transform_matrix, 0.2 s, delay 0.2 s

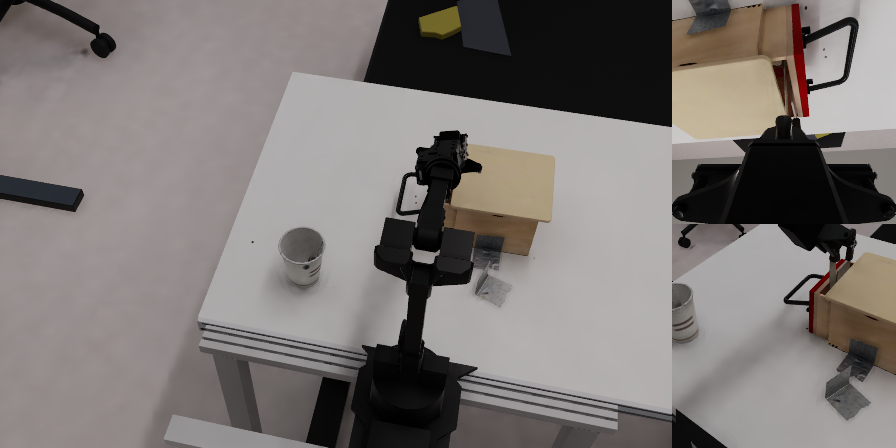R 347 -10 172, 60 -10 -80, 17 99 0, 12. Camera -529 -17 1118, 60 13 -79, 21 -98 -1
matrix: -0.784 0.172 0.596 0.347 0.137 0.985 -0.104 -0.010 -0.605 0.001 -0.796 0.172; gripper: 0.012

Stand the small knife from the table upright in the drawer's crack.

matrix: -0.793 0.172 0.584 0.347 0.142 0.985 -0.097 -0.010 -0.592 0.006 -0.806 0.145; gripper: 0.000
